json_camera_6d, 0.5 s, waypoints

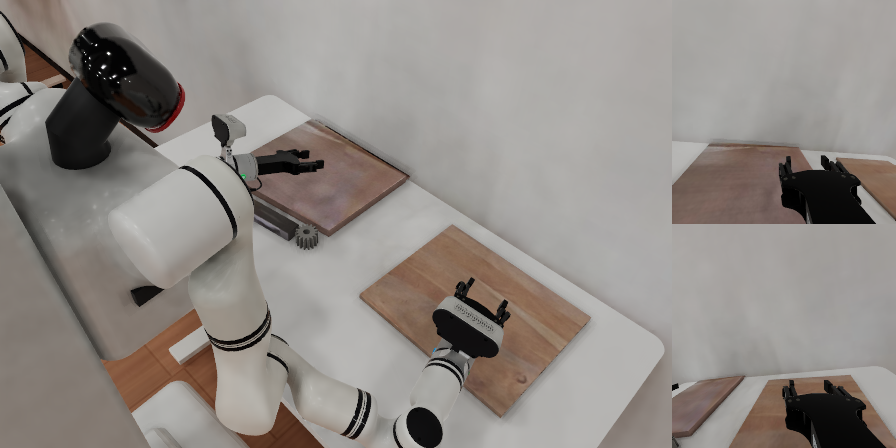R 254 125 932, 49 -45 75, 81 55 -20, 59. L -57 -142 1207, 86 -16 49, 51 42 -75, 59. Camera 894, 1 -70 -71
{"right": {"position": [0.254, 0.125, 0.932], "rotation": [0.325, -0.704, -0.632, 0.810, 0.551, -0.198], "gripper": 0.059}, "left": {"position": [-0.057, -0.142, 1.207], "rotation": [0.084, -0.892, -0.444, 0.511, 0.421, -0.749], "gripper": 0.059}}

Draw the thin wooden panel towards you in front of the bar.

{"right": {"position": [0.288, 0.203, 0.921], "rotation": [0.600, -0.792, -0.114, 0.745, 0.605, -0.282], "gripper": 0.059}, "left": {"position": [0.032, -0.013, 1.123], "rotation": [0.476, -0.875, -0.090, 0.443, 0.327, -0.835], "gripper": 0.059}}
